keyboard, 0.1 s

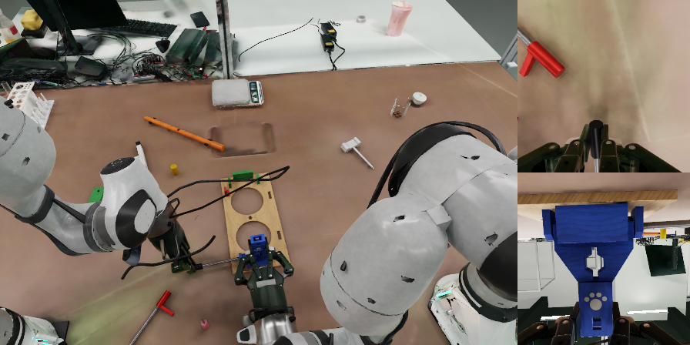R -4 738 361, -18 2 98, -98 -1 -18, 34. L -180 827 341, 28 94 -18, -20 25 95, 15. Camera 857, 0 79 62, 100 0 0

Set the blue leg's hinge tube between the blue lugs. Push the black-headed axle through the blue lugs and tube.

R> x34 L> d3 w1 x15
